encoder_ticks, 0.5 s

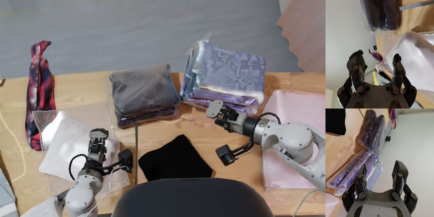R joints -43 -7 34 -126 -112 -21 -13, 394 -156 274, 47 72 -52, 30 42 85, 77. L joints 84 -28 -39 -133 121 -6 -55, 354 213 160, 84 -9 -54, -54 5 -84, 77. Camera 180 10 1051, 30 -1 -95, -4 -100 0
1553,1970,2437,619,773,1807,1895,77,3006,1729,1609,531,3425,1983,1418,77

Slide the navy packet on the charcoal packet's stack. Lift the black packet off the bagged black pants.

1544,2042,2435,697,776,1889,1822,77,2938,1564,1635,575,3426,1881,1320,78
